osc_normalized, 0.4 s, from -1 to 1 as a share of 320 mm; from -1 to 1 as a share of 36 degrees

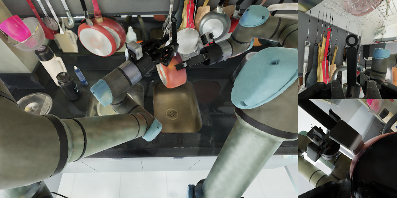R 515 -123 480, -36 93 -10, 61 15 -78, 5. L 551 -82 574, 65 -74 15, -75 -65 6, 36. Camera 73 3 922, 55 -1 -83, -2 -100 0

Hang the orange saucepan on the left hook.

[0.000, 0.000, 0.000, 0.000, 0.000, 0.000, 1.00, 0.017, -0.018, 0.004, 0.000, 0.000, 0.000, 0.18]
